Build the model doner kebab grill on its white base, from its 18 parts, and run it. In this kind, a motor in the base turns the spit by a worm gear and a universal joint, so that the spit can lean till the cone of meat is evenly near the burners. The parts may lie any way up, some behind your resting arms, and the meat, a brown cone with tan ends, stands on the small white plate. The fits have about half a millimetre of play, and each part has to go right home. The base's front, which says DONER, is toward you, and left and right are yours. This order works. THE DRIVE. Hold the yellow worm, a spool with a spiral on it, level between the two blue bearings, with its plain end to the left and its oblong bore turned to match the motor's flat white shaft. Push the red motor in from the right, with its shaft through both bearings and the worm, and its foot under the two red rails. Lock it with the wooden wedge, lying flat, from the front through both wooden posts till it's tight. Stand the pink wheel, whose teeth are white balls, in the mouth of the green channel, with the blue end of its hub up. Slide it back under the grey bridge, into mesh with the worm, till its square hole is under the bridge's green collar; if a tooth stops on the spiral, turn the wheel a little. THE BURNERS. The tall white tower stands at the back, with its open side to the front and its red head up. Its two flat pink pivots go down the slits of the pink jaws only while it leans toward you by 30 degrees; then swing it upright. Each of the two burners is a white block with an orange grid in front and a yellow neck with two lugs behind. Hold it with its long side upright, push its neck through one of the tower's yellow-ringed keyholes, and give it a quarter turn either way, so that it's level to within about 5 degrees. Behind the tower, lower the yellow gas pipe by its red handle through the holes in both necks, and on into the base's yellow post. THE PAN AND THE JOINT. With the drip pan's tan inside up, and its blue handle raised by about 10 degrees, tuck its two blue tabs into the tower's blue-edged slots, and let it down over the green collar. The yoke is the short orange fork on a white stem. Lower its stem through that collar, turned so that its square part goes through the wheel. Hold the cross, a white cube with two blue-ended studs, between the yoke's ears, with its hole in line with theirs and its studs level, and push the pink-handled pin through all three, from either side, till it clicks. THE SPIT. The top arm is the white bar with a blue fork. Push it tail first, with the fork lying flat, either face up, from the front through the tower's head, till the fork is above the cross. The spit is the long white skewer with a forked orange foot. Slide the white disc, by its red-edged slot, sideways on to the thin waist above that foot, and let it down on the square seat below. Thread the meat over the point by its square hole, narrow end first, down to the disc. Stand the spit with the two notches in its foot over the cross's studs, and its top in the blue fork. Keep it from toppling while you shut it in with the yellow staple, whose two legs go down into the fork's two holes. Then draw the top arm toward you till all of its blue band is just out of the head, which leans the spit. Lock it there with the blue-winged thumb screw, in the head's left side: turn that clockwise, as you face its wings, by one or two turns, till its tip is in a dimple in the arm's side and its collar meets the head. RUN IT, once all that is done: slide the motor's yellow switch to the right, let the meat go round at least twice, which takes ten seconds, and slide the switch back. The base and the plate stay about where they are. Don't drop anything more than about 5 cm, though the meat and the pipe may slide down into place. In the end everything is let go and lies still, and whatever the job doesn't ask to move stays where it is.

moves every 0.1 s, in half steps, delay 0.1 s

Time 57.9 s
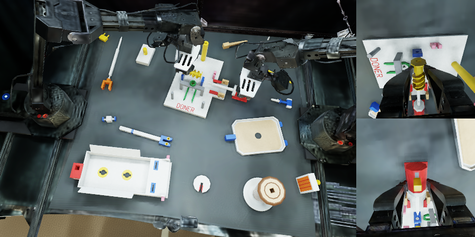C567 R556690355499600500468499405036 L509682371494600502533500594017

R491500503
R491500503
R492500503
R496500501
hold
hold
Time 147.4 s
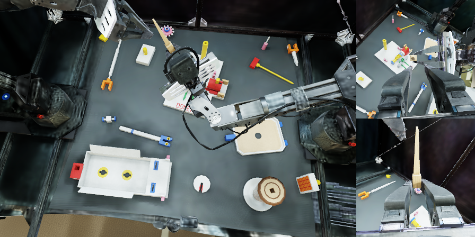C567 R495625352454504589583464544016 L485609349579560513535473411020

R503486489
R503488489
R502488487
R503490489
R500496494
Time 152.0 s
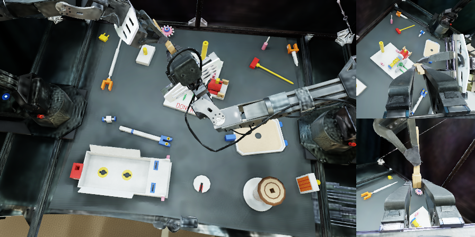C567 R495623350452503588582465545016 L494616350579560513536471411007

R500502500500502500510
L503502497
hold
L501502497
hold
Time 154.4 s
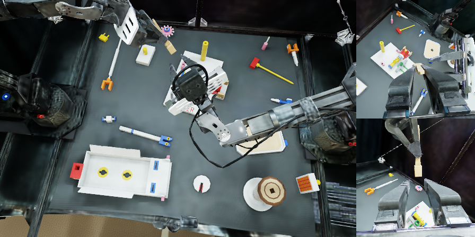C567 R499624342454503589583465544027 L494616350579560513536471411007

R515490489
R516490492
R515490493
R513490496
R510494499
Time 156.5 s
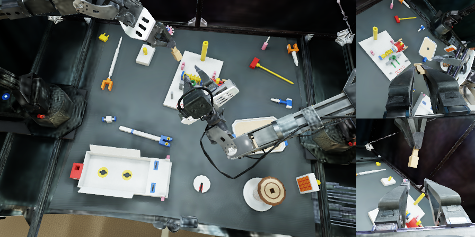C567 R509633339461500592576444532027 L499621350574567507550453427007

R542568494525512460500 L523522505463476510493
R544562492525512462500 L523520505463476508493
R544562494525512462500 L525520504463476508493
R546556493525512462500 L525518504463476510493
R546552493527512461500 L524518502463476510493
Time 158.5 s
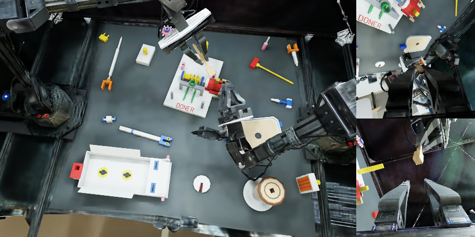C567 R534651342474471592519405476027 L521644353553579470581463545007

R501506504 L520506508466478511493
R501506502 L513500506477484506493
R501506502 L510494505480486504493
R501504502 L510494505480488504493
L509496508481488506493
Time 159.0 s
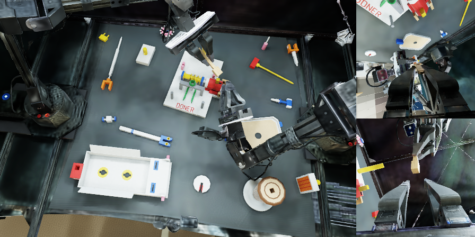C567 R534651342473471592519405475027 L525647354552577462576480562007

L504492507484490503493
L504490505486492503493
L506490504486492503493
L506492504484490503493
L504492505486490503493
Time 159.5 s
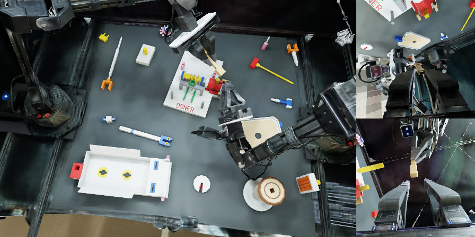C567 R534651342474471592518405475027 L527649356551575457572490569007

L501488504490494501493
L501486502496496499493
L498484501
L498484501
L496482501
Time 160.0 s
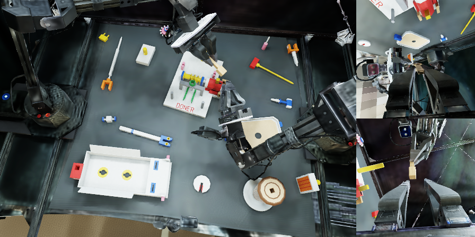C567 R534651342474471592518405475027 L527650356551574456570494572007

L496484501
L497484499
L498484501
L498486501
L498490501
L500494500
L500496500
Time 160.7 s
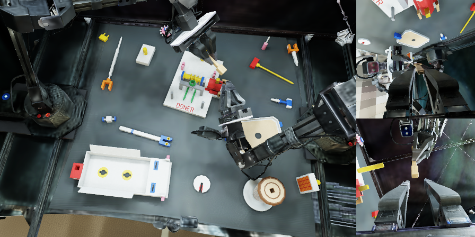C567 R534651342474471592518405475027 L527648356552573456569494572007

hold
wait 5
R495496516497498499500
R494490532495498497500
R492486539495498497500
R494484527
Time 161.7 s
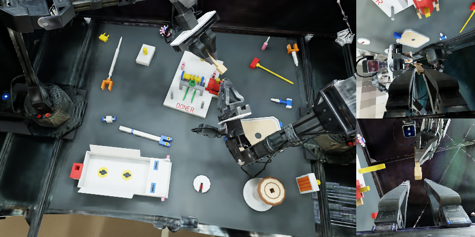C567 R533652345472473592517404477027 L527648356552573456569494572007

R494482519
R495484516
R496482518
R497484516
R496486514
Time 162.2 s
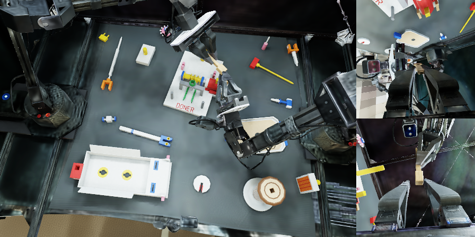C567 R532651350472474592517404478027 L527648356552573456569494572007

R497484511
R497486511
R497486511
R499486509
R500488506
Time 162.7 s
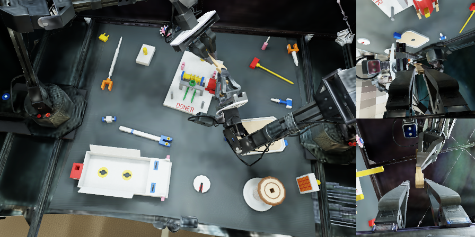C567 R531650352472474592517404478027 L527648356552573456569494572007

R501488502
R501488502
R501488502
R501488502
R500490500
R500496500
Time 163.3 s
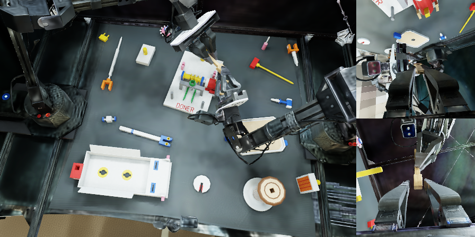C567 R531649353472474592517404478027 L527648356552573456569494572007

hold
R499498498500500500473
R502500499500500500473
R500500500500500500485
R500500500500500500485
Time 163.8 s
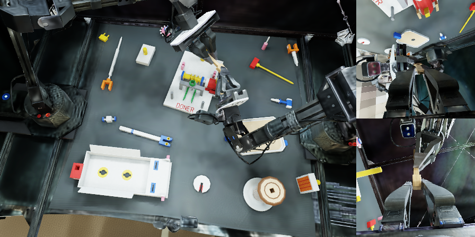C567 R531648353472474592517404478016 L527648356552573456569494572007

R500500500500500500485
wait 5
L500502500500500500514
L500500500500500500513
L500500500498500501510
hold
hold
hold
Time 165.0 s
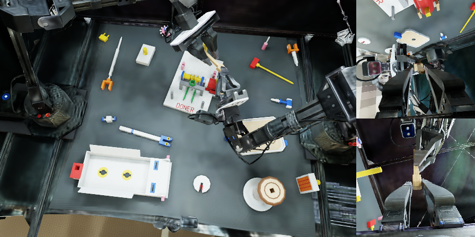C567 R531648353472474592517404478015 L527648356552573456569495572019

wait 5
L500506500
L501504502
hold
hold
L491482509502500499500
L480462515503500497500
L473452522
L472446524
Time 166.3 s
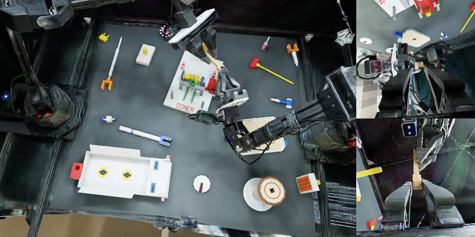C567 R531648353472474592517404478016 L525646357552573455570495572019

L477460520
L482474516500500500500
L484478516498500501500
L487484511
L492488507
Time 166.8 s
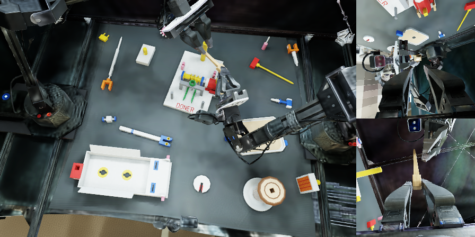C567 R531648353472474592517404478016 L521640361552573455570495571019

L496490501
L497490499
L498488501
L497490499
L498490501
L498490501
L498496501
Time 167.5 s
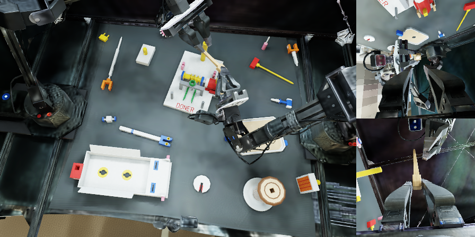C567 R531648353472474592517404478016 L521639361552573455570495571019

hold
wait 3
R502508499493502511490 L489502485508508499500
R502514499486504522490 L478500472518516498500
R499522498480506530490 L465504457526526496500
R496528495477508533490 L458510444530532496500
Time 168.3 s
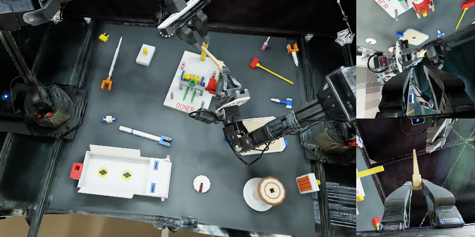C567 R533650354476476594524405482016 L518638360551575457572489568019

R495534491478508535490 L454512446532534496500
R493538485477508537490 L452514446532536496500
R492540484479510537490 L450518451532536496500
R492542482479510537490 L449518454533534497500
R491542480479510537490 L448520458533534497500
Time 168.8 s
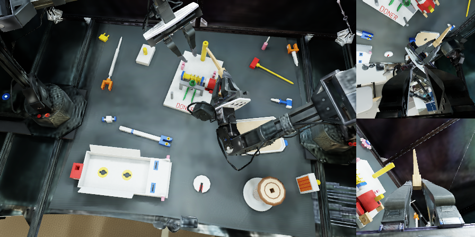C567 R534655353490488599549413495016 L509637350546581465585471544019

R493542479479512537490 L449520460533536497500
R492542475479512539490 L448522465533538497500
R491544473479512539490 L447524469531538498500
R490544472481512538490 L446524472531536498500
R489544468480514536490 L447524474533536497500
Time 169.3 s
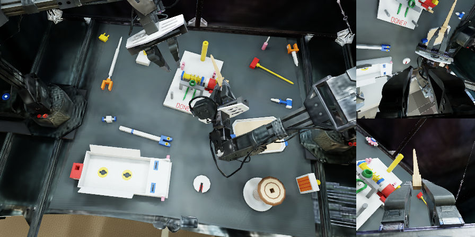C567 R534663350502502600572431500016 L498638343542587473591460513019

R490544465480516536490 L446526476533538497500
R490546465480516536490 L449524479533538497500
R490546463483516537490 L448528484532538500500
R489544461483516537490 L449528486532538500500
R488546458482518535490 L450530489532538500500
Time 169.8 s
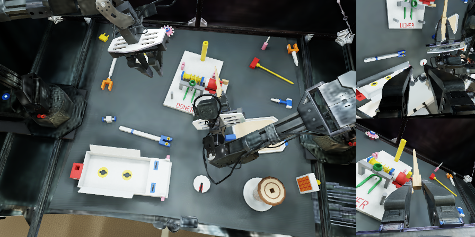C567 R534671344513519597589455497016 L486639339541590483588456480019

R487546456482518535490 L453530491534538499500
R487546454482520535490 L454530494534538499500
R488544451484520535490 L454530494534540499500
R486544452484520535490 L455530498534538499500
R488546451484522533490 L456530500534538499500
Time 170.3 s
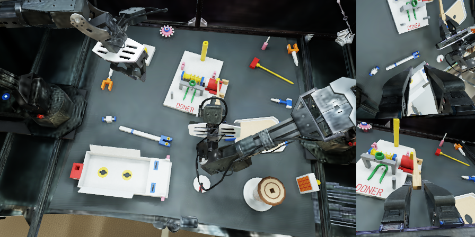C567 R533680336521535591597480485016 L476640337542590493576461449019

R486546452485522530490 L459532503534538499500
R485542450485522530490 L461532504534540501500
R491550473488514521490 L464532506532538502500
R496554495494508513490 L468532504530534502500
R499546509497504505490 L477528506524526502500
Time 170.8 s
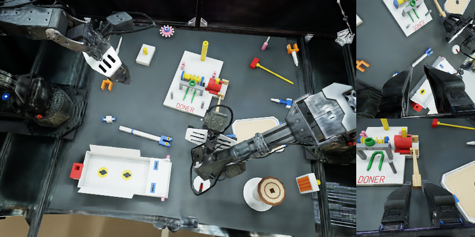C567 R532689328526549583596499471016 L466642337546589502558472424019

R501530510 L477530506525528504500
R503516509 L475532508527530504500
R504512505 L481528506522524503500
R501510504 L487528506522522503500
R503510503 L487528506521522506500
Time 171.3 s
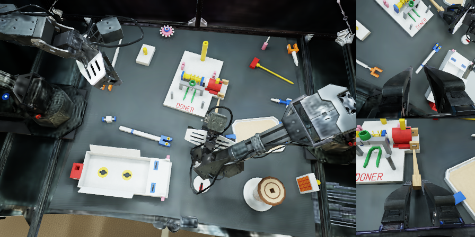C567 R531692329526551582595501470016 L461644338549587507544483412019

R503510503 L487528504521522506500
R501506504 L491526503517518507500
R501506502 L492526503516518505500
L493526504516518505500
L493524504516518505500
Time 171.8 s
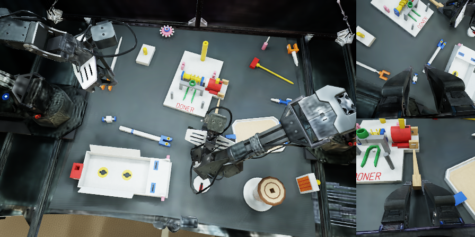C567 R532693329526550582595500469016 L458645339552585511533491406019

L494526506516516505500
L497524503513512506500
L500522500509508508500
L503520501507506508500
L504520501507504508500
